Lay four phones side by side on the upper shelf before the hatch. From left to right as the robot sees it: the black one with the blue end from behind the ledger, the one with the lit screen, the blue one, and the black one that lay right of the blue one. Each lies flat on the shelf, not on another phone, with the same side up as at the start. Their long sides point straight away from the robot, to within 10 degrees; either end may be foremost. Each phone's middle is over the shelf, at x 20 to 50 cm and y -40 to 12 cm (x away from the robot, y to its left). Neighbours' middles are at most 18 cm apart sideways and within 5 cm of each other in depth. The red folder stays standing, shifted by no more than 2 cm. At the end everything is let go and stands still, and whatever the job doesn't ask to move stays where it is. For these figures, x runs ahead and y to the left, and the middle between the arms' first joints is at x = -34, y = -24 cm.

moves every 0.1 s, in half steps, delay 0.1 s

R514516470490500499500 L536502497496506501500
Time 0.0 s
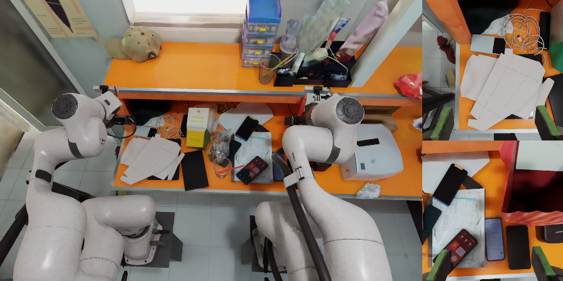C561 R586695377501588547600500496091e567651228 L408699381501589545600499499091e421652232

R530534438480500501500 L572506495494510503500
R553558398466498500500 L622510490490516503500
R570572370458498499500 L659512486486520504500
R576594367454496500500 L677512481482522504500
R573614376454496500500 L681512481482522504500
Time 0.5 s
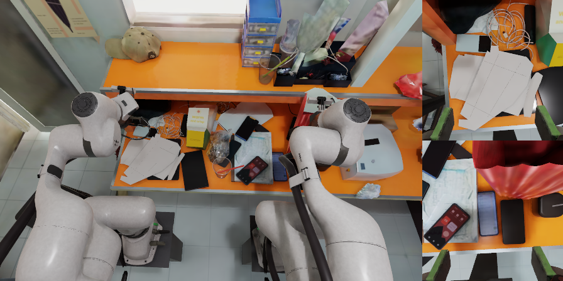C561 R592704364500595530600501496091e566651228 L424701380502591542599502490091e418651233

R566638401454496500500 L681510483480522503500
R560656422454496500500 L682508487478522503500
R551668445456494500500 L684506488478522503500
R550674463458494499500 L686508490476522505500
R544674480466496500500 L688508490476522505500
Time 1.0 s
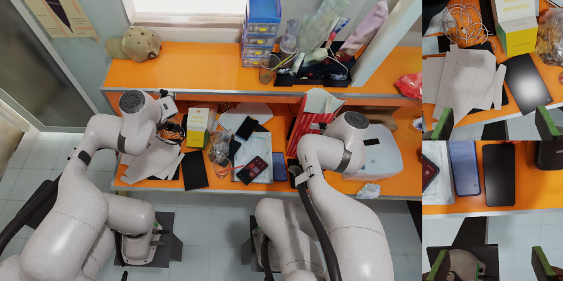C561 R603730347500600502600500496091e564646234 L456703376505594535596505473091e414644240

R541674487470496500500 L689510492474522505500
R533668490478496501500 L690510492474522505500
R529664492484496500500 L690510492474522505500
R523658493490498499500 L694510489474522503500
R519656493492498499500 L694510489474522503500
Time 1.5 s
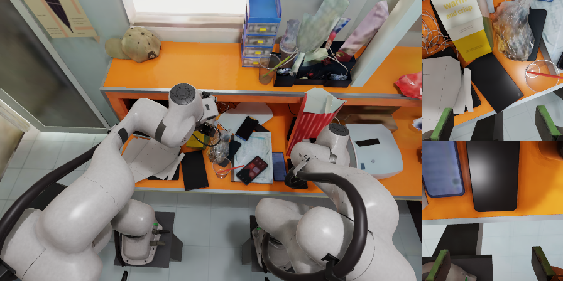C561 R607761345499599487600501497091e571630261 L489706374505597525590506457091e419633258

R515640494494498499500 L694510489474522505500
R514626496 L692512489474522505500
R512584498 L689526492477522507500
R510548501 L685538494477522507500
R511518507 L673568494477522507500
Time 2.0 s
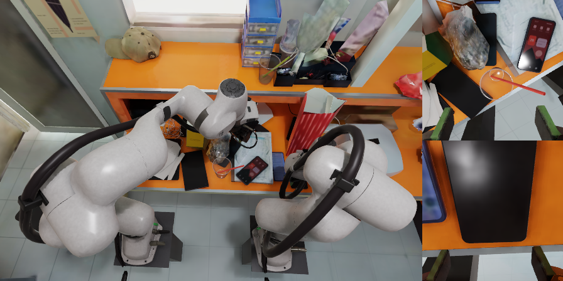C561 R608784343499599484600500497091e579625291 L522710370505599514582504443091e429626283

R510502513 L660590493477522507500
R506496513 L634620493481518507500
R501496508 L614642493482516504500
R499498504 L590658494488512502500
L572666493490510501500
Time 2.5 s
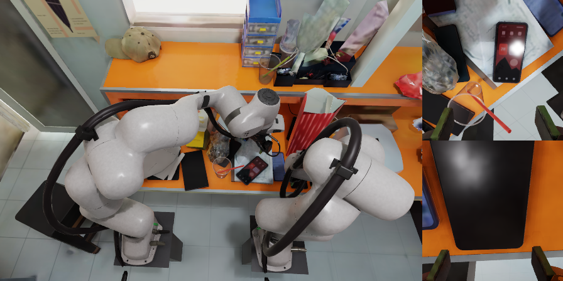C561 R609785343500599483600499498091e580626296 L545730368501600504573502431091e441630313

L556668493494510501500
R499498504 L548668494496508501500
R499498504 L540662497498506498500
L532658500
L525634503
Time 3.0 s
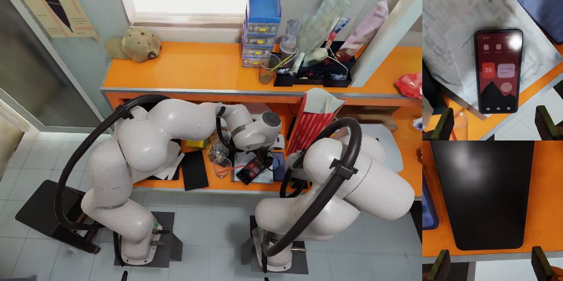C561 R609785344500599484600500498091e580626296 L552762365499600500567500426091e451641331

L519614506
L517568506
L517530508
L519504510
L518492512
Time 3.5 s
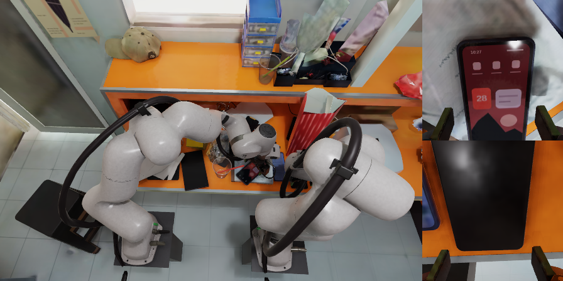C561 R609785344500599484600500498091e580626296 L552780364499600498567499426091e457649338

L515492510
L513494508
L511496509
L511496509
L511496509
L511496509
L509496507
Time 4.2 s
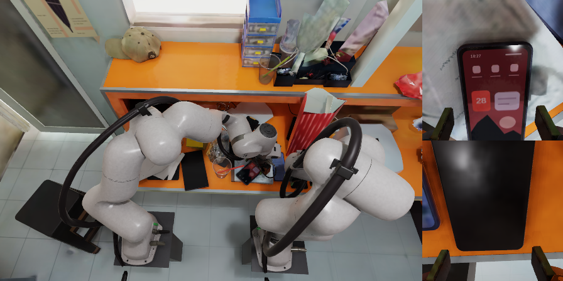C561 R609785344500599484600500498091e580626296 L553779365500600499567499426091e458650338

L506498503
hold
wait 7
R498508498 L502506502500504500500
R496514499 L506512501
R496520499 L506520501
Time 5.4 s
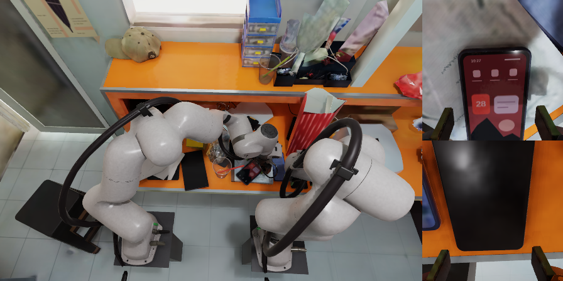C561 R609785344499599484600500498091e580626296 L554779366500600500567500426091e458650337

R498526500 L506526501
R502530500 L506528501
R504532499 L506528501
R506530499 L506524501
R506530501 L506522501
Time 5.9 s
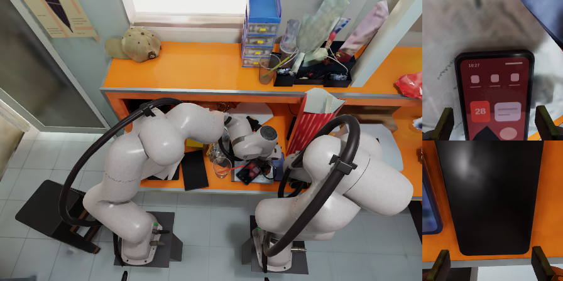C561 R608787344499599485600501498091e580626298 L554783366500600501566500425091e460651338

R508530501 L506522501
R508528503 L506518501
R508522503 L506514501
R508518503 L506510501
R509514505 L506506501
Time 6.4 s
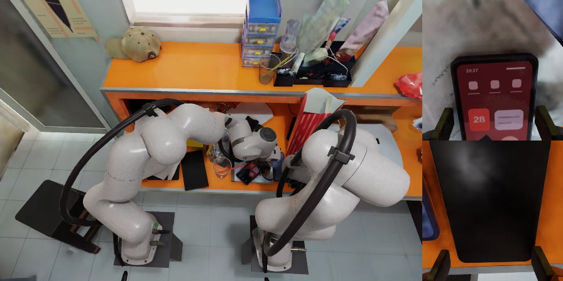C561 R608790343498599485600501497091e581627303 L554785366500600500566500425091e461653339

R509512505 L506504501
R509512505 L504504499
R509512505 L504502499
R509512505
R509512505
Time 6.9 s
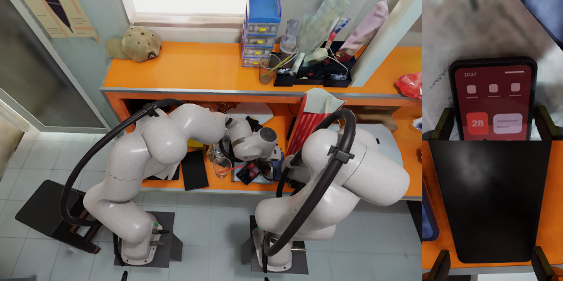C561 R608790343499599485600501497091e581627304 L555786366500600500566500425091e461654339

R509512505
R506510503
R504508501
R502502502
hold
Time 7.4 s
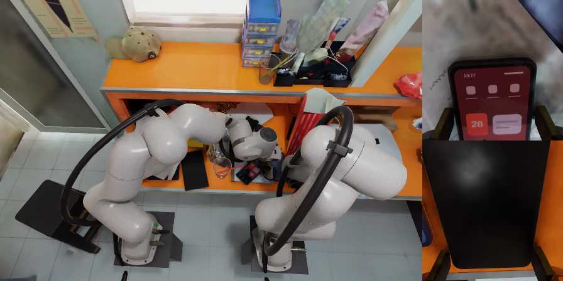C561 R609792344499599484600500498091e581628306 L555786366500600500566500425091e461654340

R499498504
R499498504
R499498504
R498498502
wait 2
R498498502
R498498502
R498498502502500500460 L498500500500502500460
R498498502502500500460 L498500500500502500460
R498498502502500500462 L498500500500502500462
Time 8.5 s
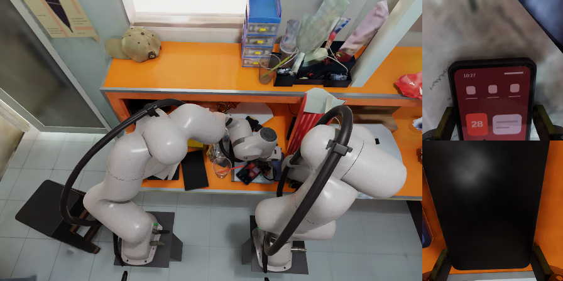C561 R609792344500599484600500498087e581628307 L555786366500600500566500425084e461654340

R498500498500500500466 L496498499500502502470
R498498500500500500466 L496496499500502502470
R498498500500500500466 L496496499500502502470
L496496499
L496496499
L496496499
L496496499
R498474500 L496474499
R498450500 L496450499
R498420498 L496412501
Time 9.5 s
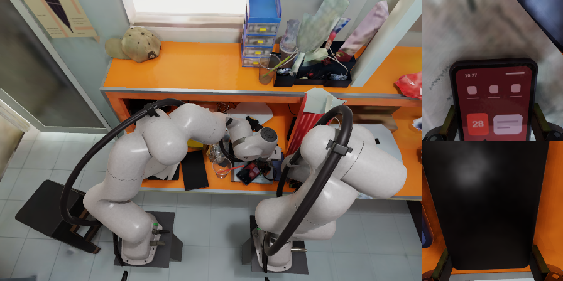C561 R609792344500599484600500499085e581627305 L556786366500600500566500425080e461653339

R500392500 L496380501
R501366496504504499490 L494352501
R501350494506506499490 L490340499
R501358490506506497490 L486360498
R500374488506506497490 L485382496
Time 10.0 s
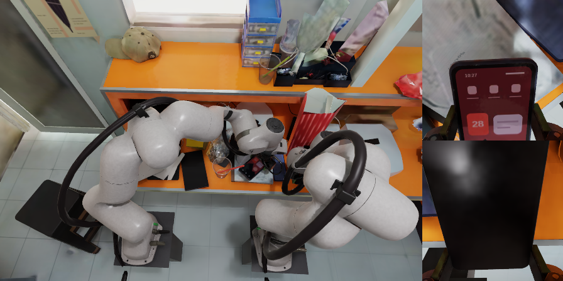C561 R609775345498598482600502500085e577625284 L557766366500600501566501425080e457646334

R500414486505504495490 L485428494
R502450488503504496490 L487462494
R504476487 L489484493494500499490
R504490483 L491492493494500499490
R504494483 L491494495494500499490
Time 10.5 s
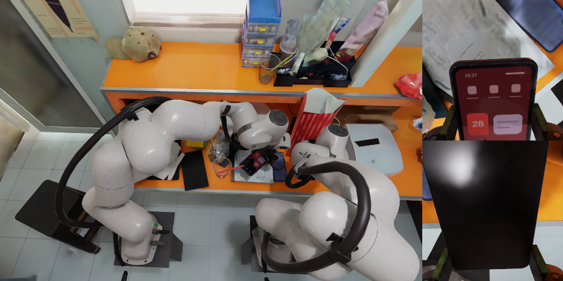C561 R608763345498599486600502499085e573628265 L556755366499600503566503425080e453641329

R506494485 L491494495494502499490
R506492487 L493494493494502499490
R508492487 L493494493494500499490
R508492487 L493494493494500499490
R508492487 L493494493
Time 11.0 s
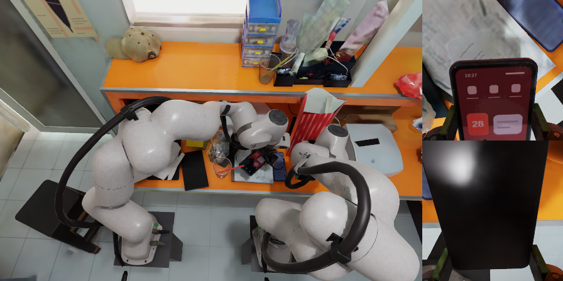C561 R608763345498599486600502499085e573628265 L556755366499600502566502425080e453641329

R506492487 L493492493
R506492487 L493492495
R505492489 L493492495
R505492491 L495492495
R505492491 L495492493
R503492494 L495492493
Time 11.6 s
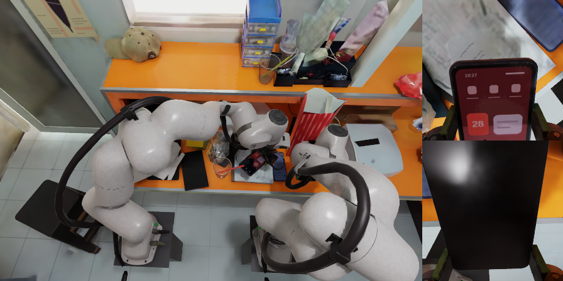C561 R608763344499599485600501499085e572628264 L556755366499600502566502425080e453641329

R501494494 L495492493
R501494494 L495492493
R501496494 L495492493
R501496496 L494492497
R501496496 L494494499
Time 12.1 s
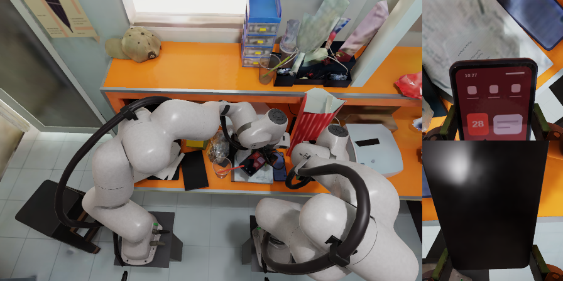C561 R609762344499599485600501498085e572628264 L556755366499600500566501425080e453641329

R501496496 L494494501
R501496496 L496496499
R501496496 L496496497
R499496496 L496496497
R499498496 L496496499
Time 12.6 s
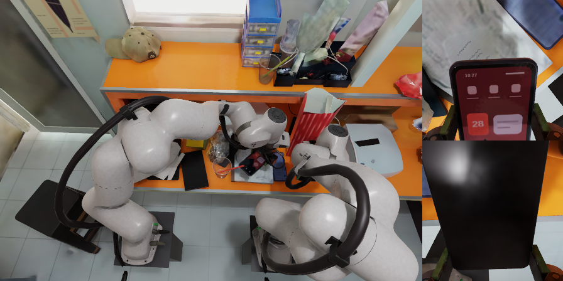C561 R609762344499599485600500498085e572628263 L556755366500600499566500425080e453641329

L496496499
L496496499
L496496499
L496496499
L496496499
R482468500 L496464515
R464438503 L496434529502496500490
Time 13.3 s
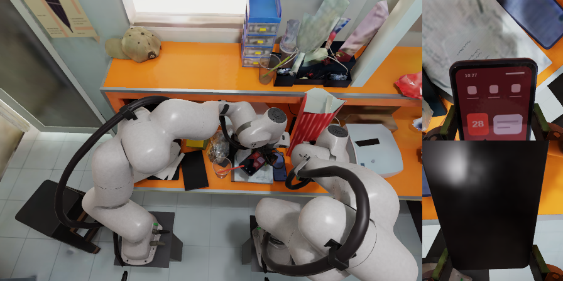C561 R608762343500599485600500498085e571629261 L556754366500600499566500425080e452641329

R440394506 L499390553502494500490
R419362512 L503358568502492498490
R404344518506502503490 L498340575502488498490
R396338519507500505490 L490338576500486498490
R388342524507500505490 L460348568500482500490
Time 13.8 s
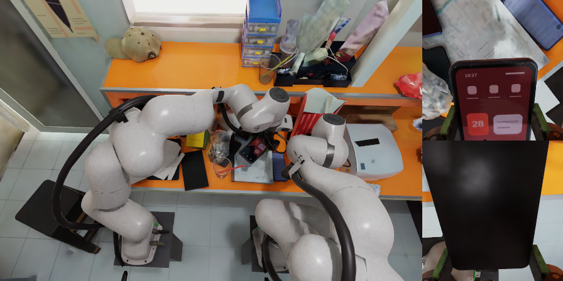C561 R599743342502598482600497497085e567636246 L554733375500600500570500428080e448637325

R383348529505500505490 L437360561500478500490
R374358538503500506490 L403382547500472500490
R369366547501498508490 L378398538500468500490
R362376558499498508490 L357410531500466500490
R357384567499498508490 L342420522502464500490
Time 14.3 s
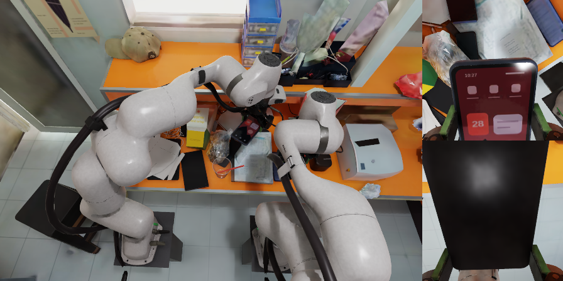C561 R579716346503599486600497495085e568643236 L540708384500600499580499440080e441631317

R353394579495496507490 L336428525504464499490
R350404588493496507490 L332432530504464501490
R348416604491496507490 L334440546504464501490
R348424616491498507490 L340446561504464499490
R352438632489498509490 L351460584504466499490
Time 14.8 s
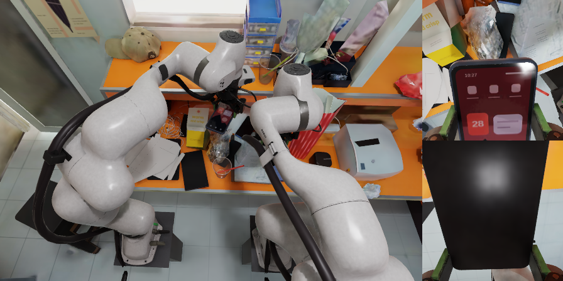C561 R555697356503599490600496495085e569637246 L510693389499600499591500459080e431626301

R355448644489498509490 L360472603502468498490
R363462659487496510490 L377486623500472498490
R369474670487496510490 L389496639500474498490
R378492683489498509490 L403502656500476500490
R387504690489498509490 L411508669500478502490
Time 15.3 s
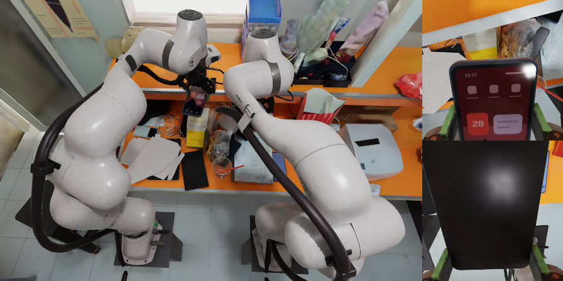C561 R534687378503599489600497496085e566627271 L484688406501600500597499477080e428625301

R397516699491498507490 L416512680498480502490
R403524704493498505490 L417516684498480502490
R406530706493498505490 L417518686498480502490
R407536704493498505490 L415520686498480502490
R419558670491498505490 L432542658499484504490
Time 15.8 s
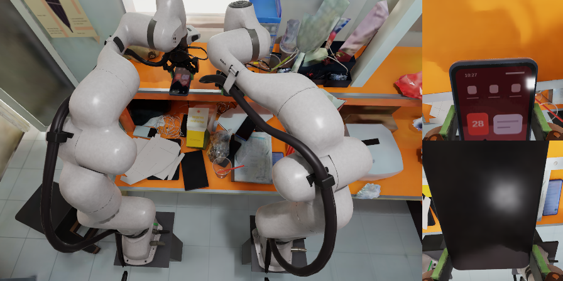C561 R520687408501599489600498496085e562627303 L467689432502600501599498489080e426629319

R431582640491498505490 L446564632499486504490
R449598593492498503490 L469580591499492504490
R463602559492498503490 L486584562501494504490
R471586538 L494568547504496503490
R473572528 L493554539507496505490
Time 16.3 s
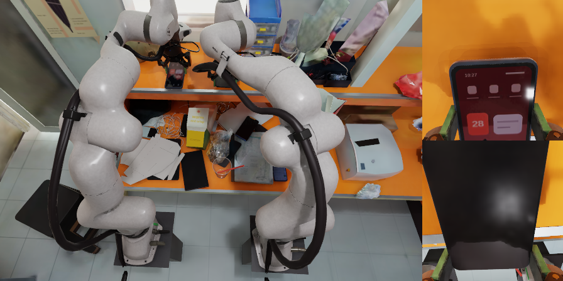C561 R513698425501599485600499496085e559634325 L460699447502600497600498495080e426636334

R477554523 L492536531507496505490
R478546519 L489526528507496505490
R480540519 L489518528507496505490
R480540519 L490518530507496505490
R480540519 L490516530507496505490
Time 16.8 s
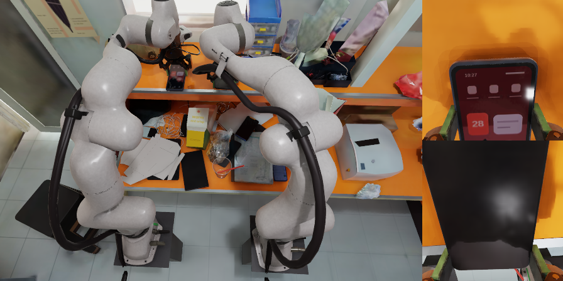C561 R513700426501599484600499496085e558635327 L460703448503600497600497495080e426636335

R480540519 L490516530507496505490
R480540519 L490516530507496505490
R484536514 L490516530507496505490
R489528511 L490516530507496505490
R495514507 L491516525505496505490
R501502504 L496514517502496504490
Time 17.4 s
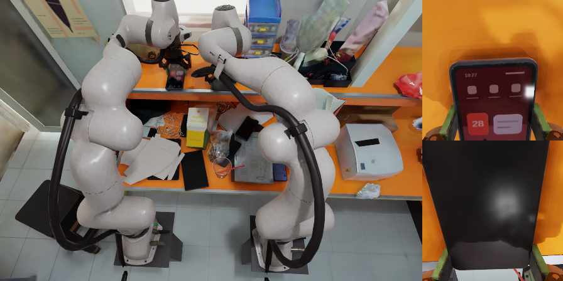C561 R510705428500599484600500497085e558636329 L459704450501600499600499495080e426637335

L501510510
L503504508
L503502506
L503502506
L503502506
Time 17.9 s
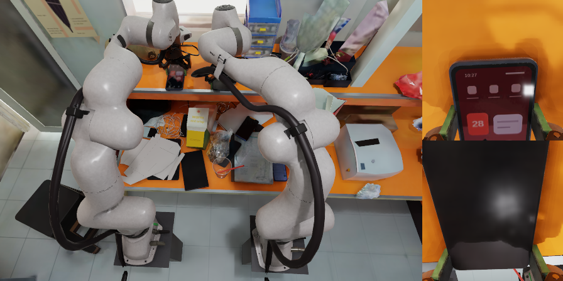C561 R510705428500599485600500497085e558636329 L459705451501600499600499496080e426637336

L503502506
L501502506
L501500506
L501500504
L501500504
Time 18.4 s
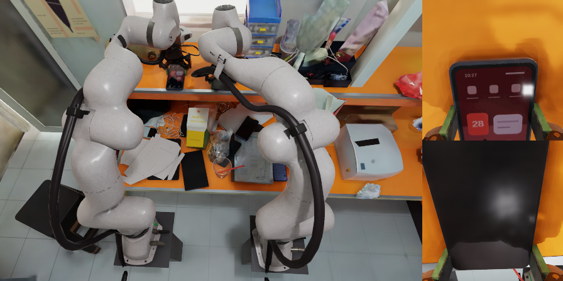C561 R510705428500599485600500496085e558637329 L459705451500600499600500496080e426637336

L501500504
L501500504
L501500504
R498502500500500500514 L501500504500500500514
R498502500500500500507 L501500504500500500511
R498502500500500500507 L501500504500500500511
L501500504500500500505
hold
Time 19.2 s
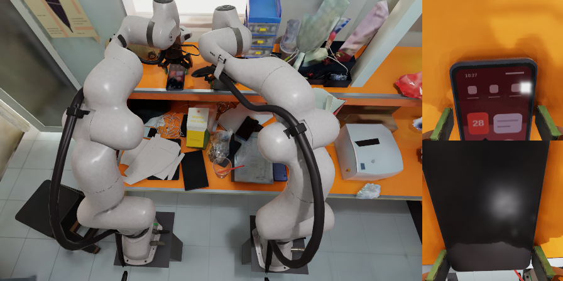C561 R510706429500599485600500496091e558637329 L459705451500600500600500497091e426637336

R498496498
R498496498
hold
hold
hold
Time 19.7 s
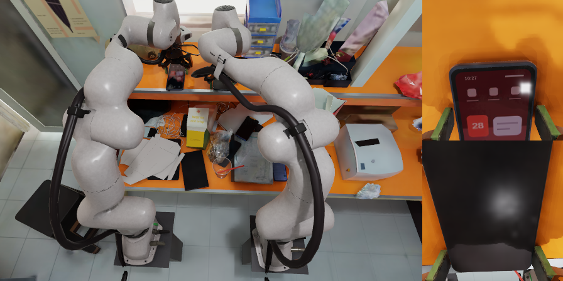C561 R510706429500599485600500496091e558637329 L459705452500600500600500497090e426637337

hold
R501466494 L499466492
R501434490 L500434486
R513398474 L516412456500500500500
R523374459 L534402423500500500500
R551364441 L561426381502500500500
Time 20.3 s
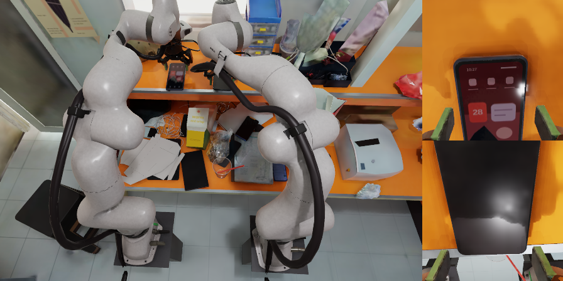C561 R511695428499599486600500496091e558635327 L461696451500600502600500497090e427636333

R571364428500500500500 L581454348502500500500
R601376424506500501500 L592482323502500500500
R621388422512498500500 L593500313504500499500
R639404422518496500500 L589508315506500499500
R647418417524496497500 L583512318508498499500
